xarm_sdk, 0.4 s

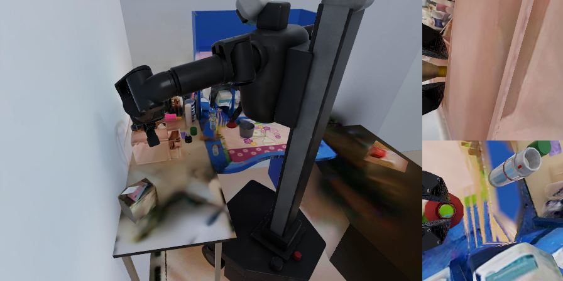R 321 -207 50, 44 22 -87, 46 -89 1, 25. L 556 307 133, 74 -20 -64, 26 96 1, 33. Camera -418 845 795, 54 -61 -58, -75 -66 0
right.set_servo_cartesian([321.4, -206.7, 50.1, 179.5, -29.7, 27.7])
right.set_gripper_position(226)
left.set_servo_cartesian([556.5, 307.5, 133.1, 179.5, 50.1, 164.4])
left.set_gripper_position(303)

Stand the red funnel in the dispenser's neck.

right.set_servo_cartesian([319.6, -199.7, 85.9, 185.0, -32.0, 22.2])
right.set_gripper_position(0)
left.set_servo_cartesian([533.9, 313.7, 157.7, 179.5, 50.1, 164.4])
left.set_gripper_position(313)
